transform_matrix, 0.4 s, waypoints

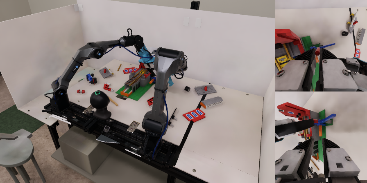R 395 -102 230, 29 68 -67, -2 -69 -72, 26. L 463 -67 231, 23 -43 -87, -29 -89 36, 13. Camera -543 -509 840, 71 40 -57, 49 -87 0
right matrix: 0.957 -0.023 0.290 0.395 -0.224 -0.695 0.684 -0.102 0.186 -0.719 -0.670 0.230; gripper: 0.026
left matrix: 0.927 -0.293 0.233 0.463 -0.173 -0.886 -0.430 -0.067 0.333 0.358 -0.872 0.231; gripper: 0.013

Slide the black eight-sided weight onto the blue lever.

left matrix: 0.928 -0.291 0.233 0.463 -0.173 -0.889 -0.423 -0.067 0.331 0.352 -0.876 0.232; gripper: 0.025
